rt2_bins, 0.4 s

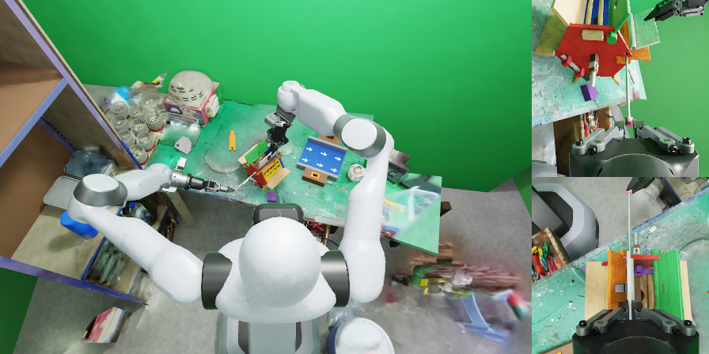R 550 -18 202, -17 22 -96, 71 70 4, 4. L 406 145 151, -9 -95 -29, -28 -26 92, 11. Camera -128 30 1247, 48 -2 -88, -2 -100 1

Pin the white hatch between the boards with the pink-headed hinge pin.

0 128 128 121 128 128 128 255 128 128 127 128 128 128 255
